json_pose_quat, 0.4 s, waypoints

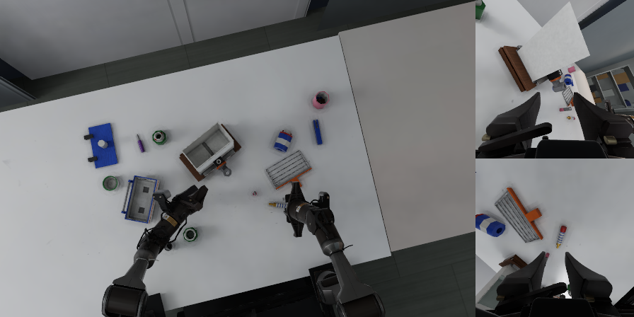R 263 -226 93, 26 22 -94, -96 16 -23, 36. L 375 35 103, 60 -72 -34, -21 -55 80, 60. Camera 237 -64 1499, 15 -3 -99, -22 -98 0
{"right": {"position": [0.263, -0.226, 0.093], "rotation": [0.173, -0.646, 0.743, -0.003], "gripper": 0.036}, "left": {"position": [0.375, 0.035, 0.103], "rotation": [0.468, 0.816, 0.059, 0.333], "gripper": 0.060}}

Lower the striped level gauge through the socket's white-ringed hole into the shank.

{"right": {"position": [0.262, -0.225, 0.064], "rotation": [0.110, -0.563, 0.816, 0.074], "gripper": 0.037}, "left": {"rotation": [0.468, 0.817, 0.059, 0.332]}}
